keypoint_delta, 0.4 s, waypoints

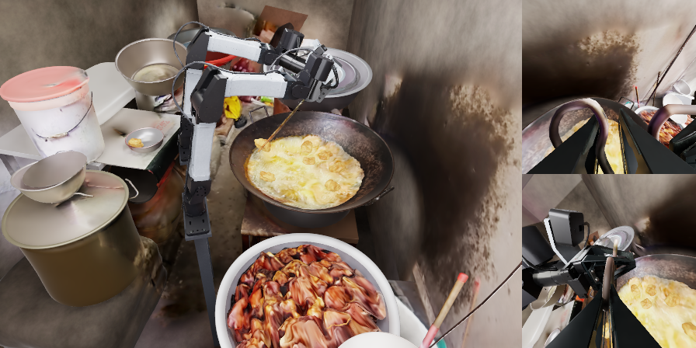R 188 488 1102, 23 23 94, 78 53 -32, 7. L 239 507 1151, 87 27 -42, -38 -20 -90, 24. Camera 948, 0 63 78, 100 0 0

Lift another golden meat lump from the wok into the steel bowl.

R502503503507505498496499502 L496495506502500504499499496
